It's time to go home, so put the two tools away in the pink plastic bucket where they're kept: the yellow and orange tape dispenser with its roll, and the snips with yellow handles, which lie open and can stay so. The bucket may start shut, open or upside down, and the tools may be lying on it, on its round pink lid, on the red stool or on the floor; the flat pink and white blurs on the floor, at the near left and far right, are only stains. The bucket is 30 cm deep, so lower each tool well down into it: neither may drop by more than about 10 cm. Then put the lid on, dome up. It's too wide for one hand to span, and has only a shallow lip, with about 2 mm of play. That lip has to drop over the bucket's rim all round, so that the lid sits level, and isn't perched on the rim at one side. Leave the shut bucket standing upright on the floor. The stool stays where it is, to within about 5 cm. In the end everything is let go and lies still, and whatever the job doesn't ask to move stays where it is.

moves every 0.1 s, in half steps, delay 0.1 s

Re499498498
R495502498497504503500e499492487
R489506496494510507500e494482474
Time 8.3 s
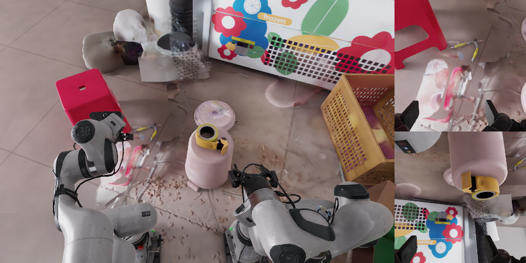C557 R544682337497556583400497499089e642706301 L415719386497588547600501505089e442670237

R482510495492518512500e491470456
R474516492488528517500e484454432
R465520492484536523500e477438412
R457522493481544526500e465424395
R454524495479552530500e453414385
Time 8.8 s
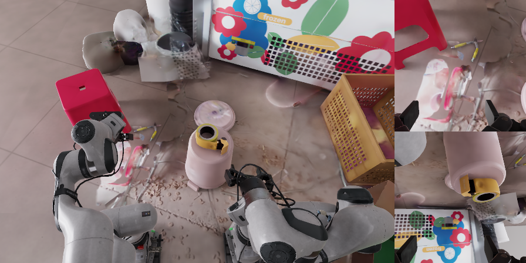C557 R542685337501559581401488510089e640702294 L415719386497588547600501505089e442670237

R448526498477560535500e437404379
R444528504474568539500e422396380
R441532510474574543500e408390382
R438536518473582546500e391388390
R437538527472590548500e378386400
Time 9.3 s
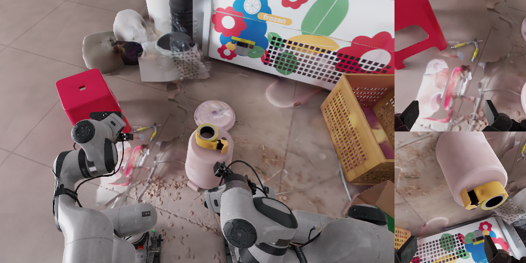C557 R533692337514571569417471547089e630689275 L415719386497588547600501505089e442670237

R438540538473596550500e366386412
R440540550475602551500e355388426
R443542562475608551500e349392445
R447542571478612552500e344398462
R454540581480616551500e344402482
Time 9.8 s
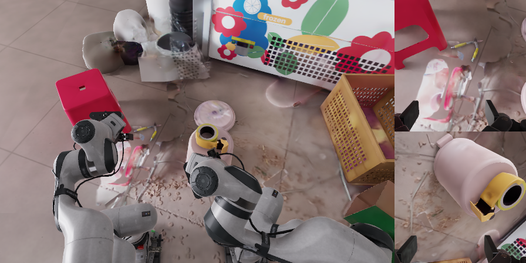C557 R525702345524586545470462588089e609672260 L415719386497588547600501505089e442670237

R463540590483620548500e348410500
R470538598484620545500e356416518
R479536602485618544500e365424532
R487532605486616542500e377432544
R498528605489612538500e390442553
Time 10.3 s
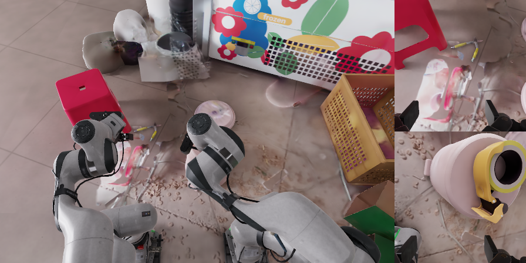C557 R521711361520596519547474584089e585658258 L415719386497588547600501505089e442670237

R506526603489606534500e403448558
R512522598490600531500e418456560
R516520592492590526500e432464558
R518516582493580523500e445470557
R517510569493566519500e457476549
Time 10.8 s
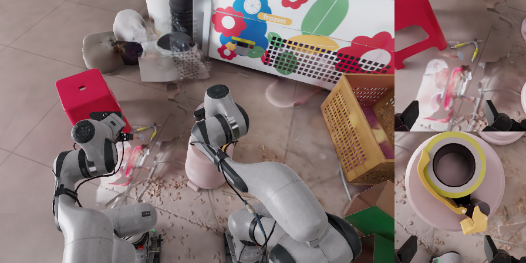C557 R525718378508600504591491540089e569650266 L415719386497588547600501505089e442670237

R512506554496552515500e469482538
R505500540499536512500e480488527
R498494525499522507500e488494517
R493492514501512506500
R493490510500508504500
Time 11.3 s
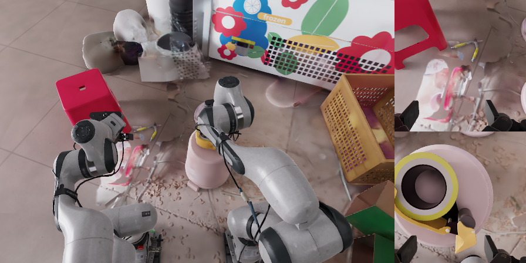C557 R528721386502600500599498516089e564647272 L415719386497588547600501505089e442670237

R494490507502506504500
R494490507502506504500
R494490507502504504500
R496492506
R498496505
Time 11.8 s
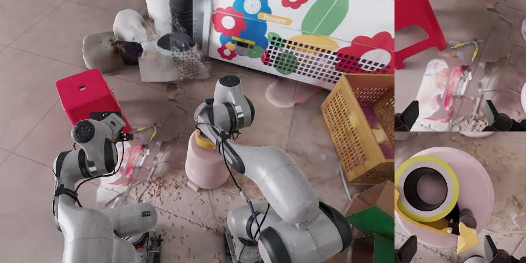C557 R527720386500600500599500514089e564647273 L415719386497588547600501505089e442670237

hold
hold
hold
hold
R498504519499500498461
R496506539500500500461
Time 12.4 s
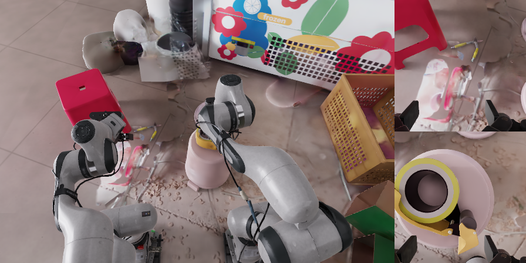C557 R527719387500600500599500513088e563647274 L415719386497588547600501505089e442670237

R494510567499500498463
R491514586497500499473
R493514576497500499482
R497528561497498497492
R501540544
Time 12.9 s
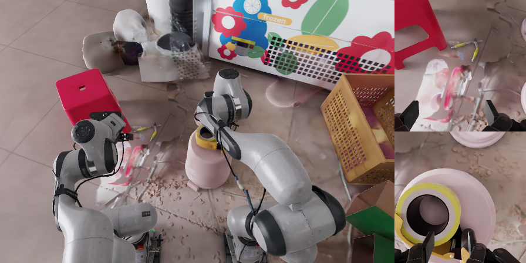C557 R525721398498600501599502511050e561644282 L415719386497588547600501505089e442670237

R504534527
R507534515500496496500
R509532505502496495500
R511530499502496495500
R512532497502496495500
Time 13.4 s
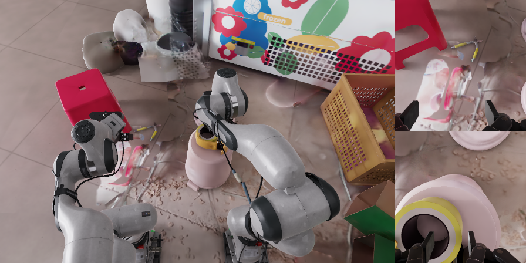C557 R524728403497600499599503511050e560643289 L415719386497588547600501505089e442670237

R513528494502496495500
R514526496502496495500
R513526494502496495500
R513526494502496495500
R513526494502496495500
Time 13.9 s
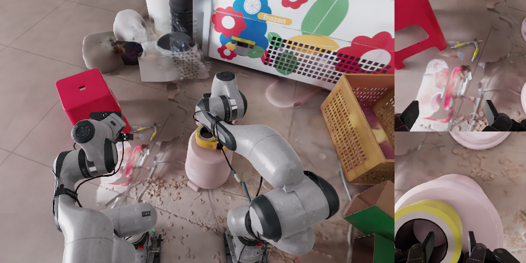C557 R524732403498600499599503511050e560643290 L415719386497588547600501505089e442670237

R513520494502496495500
R511514495502496495500
R511510495502496495500
R512508497504496494500
R514508496504496494500
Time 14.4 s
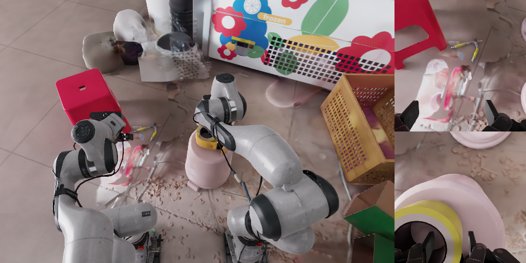C557 R524734403498600499599502511050e560642291 L415719386497588547600501505089e442670237

R514508496502496495500
R513506494502496495500
R511502495
R507498497
R503496497
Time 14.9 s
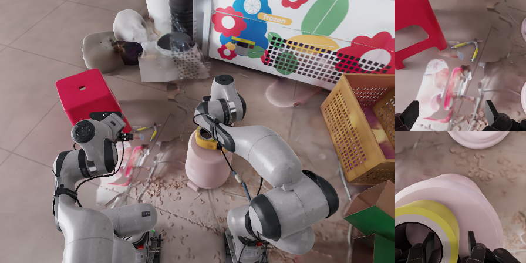C557 R525735402500600499599500512050e560643291 L415719386497588547600501505089e442670237

R501496497
R501496497
hold
hold
hold
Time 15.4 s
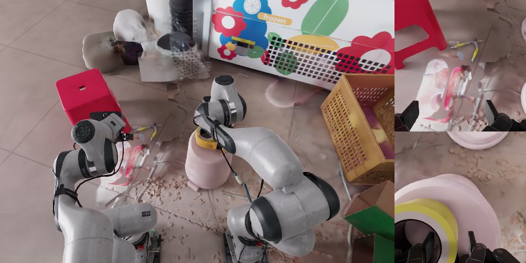C557 R525734402500600500599500513050e560643289 L415719386497588547600501505089e442670237

hold
hold
R498502501500502500460
R498502501500502500460
R498500501500502500460
R498500501500502500462
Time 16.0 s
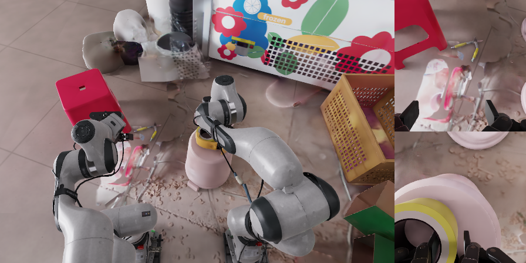C557 R525734402500600500599500513033e560643289 L415719386497588547600501505089e442670237

R498500501500502500472
R500500500498502501478
R500502500498502501478
R500500500498502501478
hold
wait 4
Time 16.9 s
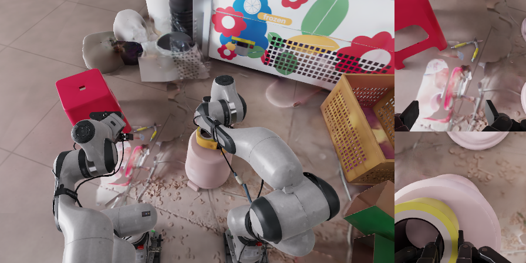C557 R525734402500600500599500513022e560643289 L415719386497588547600501505089e442670237

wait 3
R497482499 L507508501494496496500
R497464499 L517514503487490491500
R506440504 L536532507470478479500
R512418512 L556544511455468470500
R544426533503506501490 L571550520443462463500
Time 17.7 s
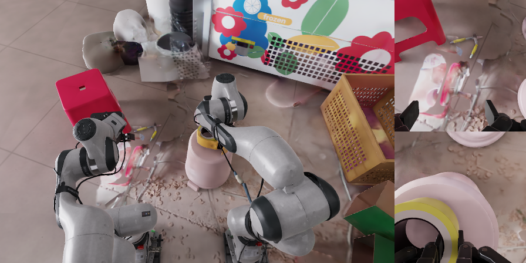C557 R526732402500600498599500511023e560643290 L417722385500591541599496510089e441667241

R575440547504510500490 L579554527436458457500
R617462567504514498490 L581556533432456454500
R644476581504516498490 L582558535430454453500
R658488592501518497490 L583556536428454454500
R658496598501518497490 L585554536429454456500
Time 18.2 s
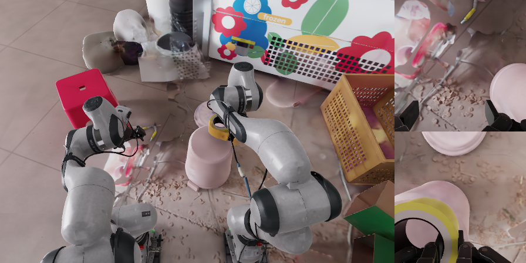C557 R543725410499600499600501500023e561642293 L430734386519598509589480540089e439651263

R649524598503520497490 L585552536431454455500
R639548599503520497490 L585552536431454455500
R613588586505520496490 L585550536432456454500
R594618575505520496490 L582550535432456454500
R574640565505518496490 L579548536432456454500
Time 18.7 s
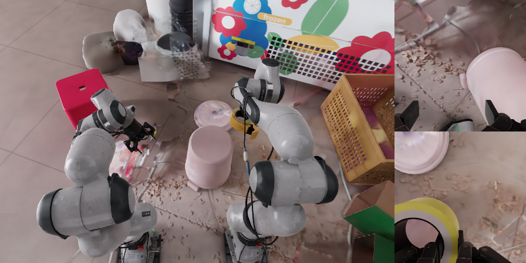C557 R571735424499600498598501482023e563642308 L446747389547586479567481572089e433642294

R562652553505520496490 L579548536432454454500
R554658545505522496490 L577548537432454454500
R552658542505522496490 L577548537432456454500
R552656542505524497490 L574548536434456453500
R553654544505524497490 L573548539434456453500
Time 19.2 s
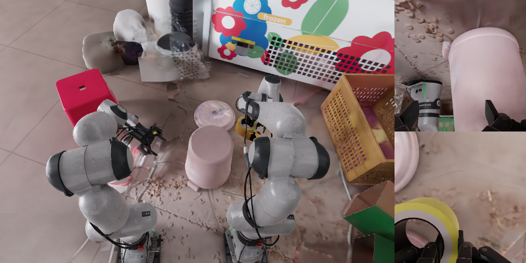C557 R584767432500600497595499469023e566647328 L461758393576557468539500592089e427646322

R549648543506524499490 L573548539434456453500
R543642544507522501490 L571548538434456453500
R526620541507516501490 L563542537442462456500
R514598540507510501490 L556536536448466460500
R501570535507506501490 L541522532462476469500
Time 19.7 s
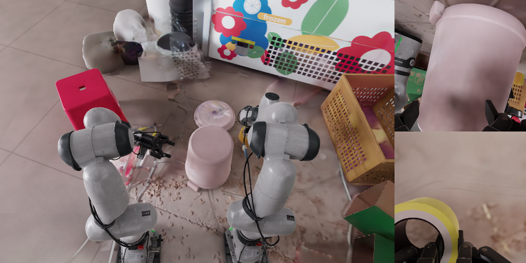C557 R593797434501600497590498457023e569656346 L475769396595522477515529594089e422656343

R495550533507502501490 L531510528471482476500
R492528530507502501490 L518496525483490486500
R491514528507500501490 L510488522491494491500
R490502527507500501490 L504482518495498494500
R488494526508500503490 L503480516497498495500
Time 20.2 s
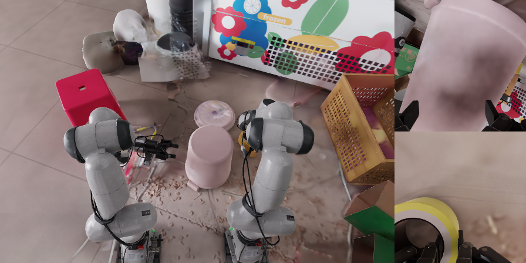C557 R594809436501600496590497456023e570662355 L479774398598510485510542590089e420663352

R488490526510500502490 L502482514
R488490526510500502490 L504482514
R487490524508500503528 L503486512
R487490524508500503528 L503492507
R487490524508500503528 L502496504
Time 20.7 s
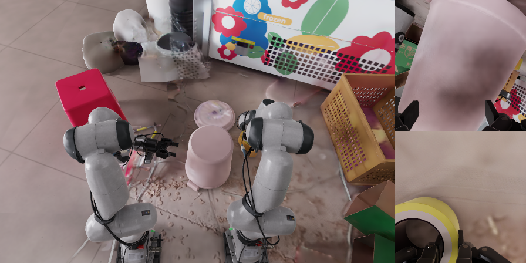C557 R594809436501600497589498455026e570663355 L479772400599508485510542590089e420663352

R491492518505500502520
R494496507503500501511
hold
R500500496
R500500496
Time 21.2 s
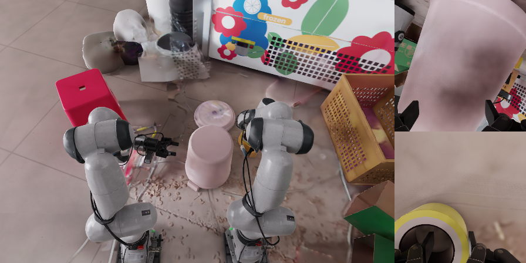C557 R593808439500600500589500455051e570663355 L480771400599507485510542590089e420663352

R500500496
R500500496
R500500496
R498500496
R498500496
R498500496
R500500496
R500500496
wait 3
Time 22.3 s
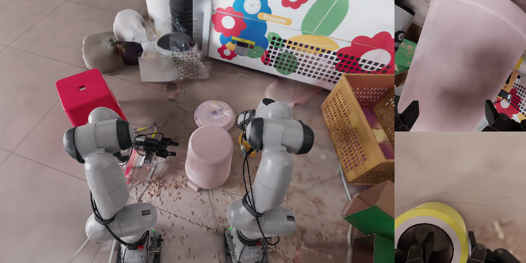C557 R593808439500600500589500455051e571662354 L480772400599507485510543590089e420663352

hold
R502478499
R502460499
R503428497
R502402490
R495394471489510510500
R488396455481520520500
R475418437470534531539
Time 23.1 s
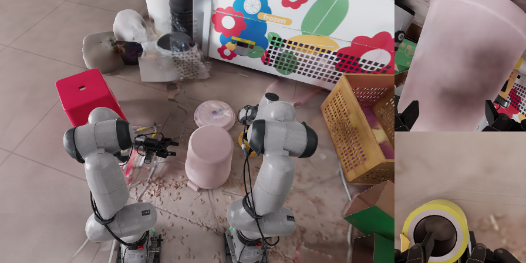C557 R592796439498600499589502453050e570658349 L480772400599507485510543590089e420663352

R468440431464544541539
R462460432458552546537
R456472434457556549527
R456478439455556550518
R455480441453556551509
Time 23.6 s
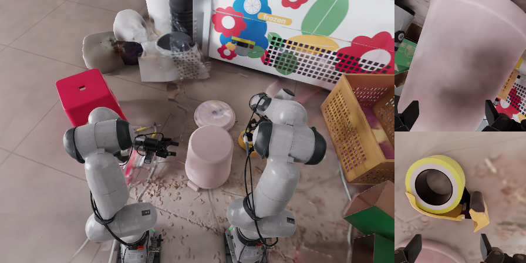C557 R585785424468593482571511430084e573654343 L480772400599507485510543590089e420663352

R454482444450556550500
R457484445450556550500
R457484445450556550500
R459482444450556550500
R459482440448558550500
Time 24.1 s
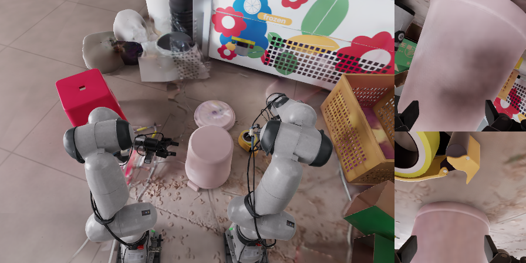C557 R575781411433570477539507408089e580657344 L480772400599507485510543590089e420663352

R457480436448556550500
R456478434449556552500
R455476433449556552500
R455476433449556552500
R456474434447556553500
